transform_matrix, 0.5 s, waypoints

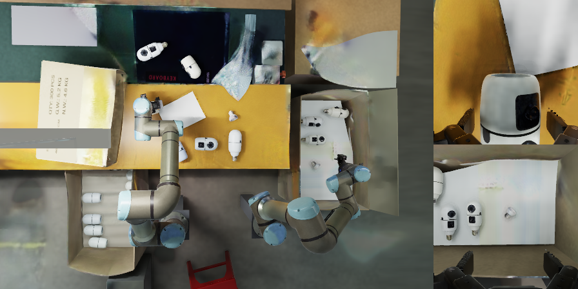R 307 -627 600, 0 1 -100, -100 1 0, 87. L 617 384 591, -1 0 -100, -98 -22 0, 88. Camera 520 190 2660, -4 -8 -100, 0 -100 8
right matrix: -0.006 -1.000 -0.002 0.307 -1.000 0.006 0.006 -0.627 -0.006 0.002 -1.000 0.600; gripper: 0.087
left matrix: 0.217 -0.976 -0.005 0.617 -0.976 -0.217 0.003 0.384 -0.004 0.005 -1.000 0.591; gripper: 0.088

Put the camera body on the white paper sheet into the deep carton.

right matrix: -0.003 -1.000 -0.003 0.307 -1.000 0.003 -0.001 -0.627 0.001 0.003 -1.000 0.599; gripper: 0.088
left matrix: 0.216 -0.976 -0.008 0.615 -0.976 -0.216 0.002 0.384 -0.004 0.008 -1.000 0.591; gripper: 0.031
